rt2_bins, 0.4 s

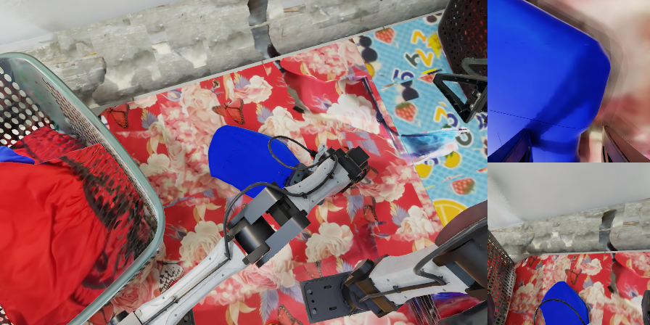R 299 -389 488, 79 52 -32, 38 -83 -42, 98. L 275 -180 23, 23 31 -92, -60 -70 -39, 48. Camera 58 1 1009, 30 -6 -95, -20 -98 0

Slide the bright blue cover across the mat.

0 128 128 128 128 128 128 0 130 131 126 129 128 128 172
